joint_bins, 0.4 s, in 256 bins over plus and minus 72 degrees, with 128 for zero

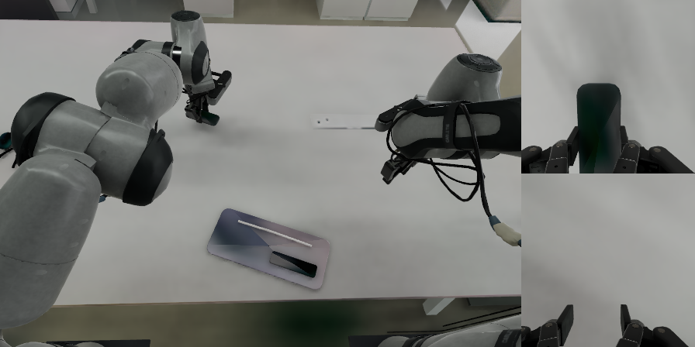R joints 11 -8 -16 -149 -4 141 -32, 430 -384 169, 0 0 -100, 50 -87 0, 55. L joints -30 61 24 -65 -25 121 108, 741 149 53, 0 0 -100, -92 40 0, 45. Camera -1 3 846, 54 -5 -84, -2 -100 4

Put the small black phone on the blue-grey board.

128 128 128 128 128 128 128 157 110 100 129 78 130 150 125 13
